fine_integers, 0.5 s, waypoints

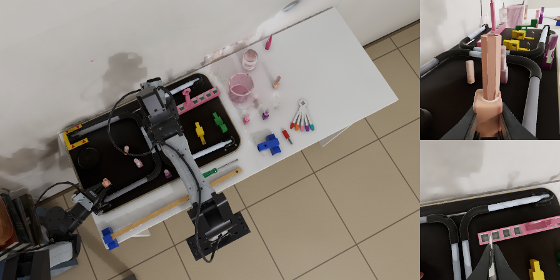R 441 -261 211, 63 -12 -77, -17 -98 2, 2. L 314 10 83, 42 -89 -19, -91 -41 -9, 19. Camera 15 -224 1249, 23 -12 -97, -45 -89 0
44088,-26140,21055,28766,-2415,10362,246,31419,995,8331,16690,-11613,14597,1883

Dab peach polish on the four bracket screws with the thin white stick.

41431,-33817,24258,27475,-3976,10380,0,31437,924,8374,16749,-11682,14565,952
